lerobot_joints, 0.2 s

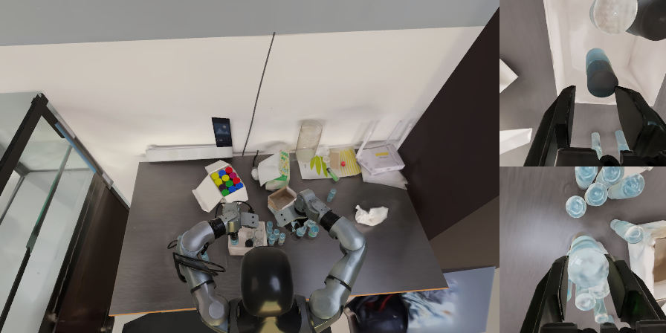R joints -102 -56 85 15 21 11 79, 317 -120 136, -6 14 -99, 92 38 0, 31. L joints -109 46 -97 4 -33 56 -62, 308 102 104, 0 1 -100, -100 2 0, 35. Camera -84 49 1092, 57 -1 -82, -3 -100 0
{"right_j1.pos": -102.2, "right_j2.pos": -56.2, "right_j3.pos": 85.3, "right_j4.pos": 14.8, "right_j5.pos": 20.8, "right_j6.pos": 10.9, "right_j7.pos": 78.7, "right_grip.pos": 38, "left_j1.pos": -109.2, "left_j2.pos": 45.8, "left_j3.pos": -96.7, "left_j4.pos": 4.3, "left_j5.pos": -33.4, "left_j6.pos": 55.5, "left_j7.pos": -62.0, "left_grip.pos": 43}

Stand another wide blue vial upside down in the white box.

{"right_j1.pos": -106.5, "right_j2.pos": -57.7, "right_j3.pos": 87.5, "right_j4.pos": 14.6, "right_j5.pos": 25.3, "right_j6.pos": 10.5, "right_j7.pos": 79.9, "right_grip.pos": 24, "left_j1.pos": -110.9, "left_j2.pos": 48.2, "left_j3.pos": -95.6, "left_j4.pos": 2.8, "left_j5.pos": -34.7, "left_j6.pos": 55.0, "left_j7.pos": -64.4, "left_grip.pos": 43}
